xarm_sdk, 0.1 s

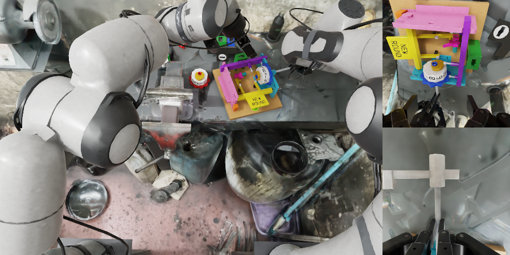R 683 -380 88, 20 4 -98, -94 -28 -20, 8. L 674 -190 198, 4 -55 -84, 94 30 -15, 74. Camera 72 -2 922, 39 0 -92, 2 -100 1
right.set_servo_cartesian([682.6, -380.4, 87.6, -168.4, -1.3, -73.6])
right.set_gripper_position(78)
left.set_servo_cartesian([673.9, -190.4, 198.3, -170.0, 31.8, 113.0])
left.set_gripper_position(715)

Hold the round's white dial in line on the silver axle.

right.set_servo_cartesian([681.4, -378.6, 85.6, -168.4, -1.3, -74.0])
right.set_gripper_position(0)
left.set_servo_cartesian([671.5, -136.4, 212.1, -171.2, 30.6, 112.9])
left.set_gripper_position(707)
